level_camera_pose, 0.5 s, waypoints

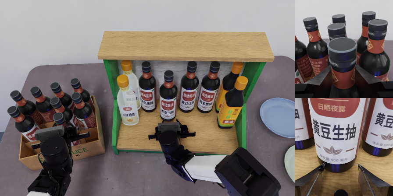R 52 791 474, -1 30 95, 100 -3 2, 47. L -318 654 396, -28 22 94, 96 9 27, 28. Camera 871, -4 80 60, 100 5 0
R513698369499530595600497502047 L421664349472522594596509527028

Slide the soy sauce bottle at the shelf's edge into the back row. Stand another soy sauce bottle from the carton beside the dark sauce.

R512696368497529596600498504046 L420649350470510595595505530010
